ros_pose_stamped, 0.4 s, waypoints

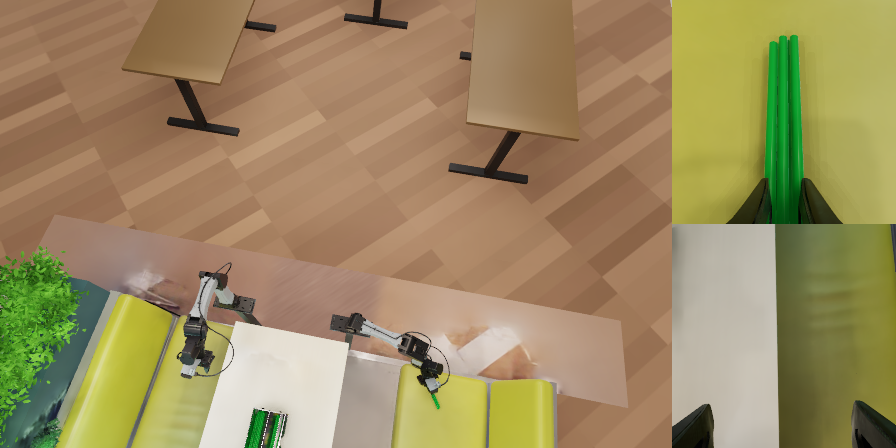R 356 -289 569, 57 0 -82, 0 -100 0, 68. L 201 792 13, 63 40 -66, 54 -84 0, 16. Camera 407 311 2421, -41 -8 -91, -19 98 0
right_pose: {position: {x: 0.3558, y: -0.2890, z: 0.5686}, orientation: {x: -0.955, y: 0.001, z: -0.297, w: 0.002}}
right_gripper: {position: 0.0683}
left_pose: {position: {x: 0.2009, y: 0.7923, z: 0.0129}, orientation: {x: -0.874, y: -0.256, z: -0.397, w: 0.115}}
left_gripper: {position: 0.0163}

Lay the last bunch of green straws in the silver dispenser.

right_pose: {position: {x: 0.3556, y: -0.2890, z: 0.5684}, orientation: {x: -0.955, y: 0.001, z: -0.297, w: 0.002}}
left_pose: {position: {x: 0.2024, y: 0.7896, z: 0.0118}, orientation: {x: -0.875, y: -0.257, z: -0.395, w: 0.112}}
left_gripper: {position: 0.0143}
